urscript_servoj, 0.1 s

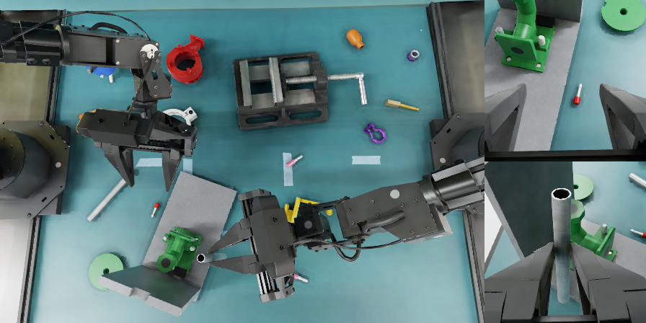R joints 20 12 27 19 -14 -11, -168 53 155, -22 89 -41, 98 20 -8, 11. L joints 19 7 28 -43 85 132, -50 168 132, -76 11 -64, 14 99 1, 57. Camera -142 2 673, 23 2 -97, -1 -100 -2
servoj([0.3407, 0.2141, 0.4633, 0.3250, -0.2432, -0.1856]) # right
rq_move(217) # right
servoj([0.3352, 0.1215, 0.4923, -0.7461, 1.4825, 2.3051]) # left
rq_move(68) # left

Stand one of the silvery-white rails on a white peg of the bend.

servoj([0.3278, 0.2698, 0.4017, 0.3483, -0.3484, -0.2405]) # right
rq_move(255) # right
rq_move(64) # left
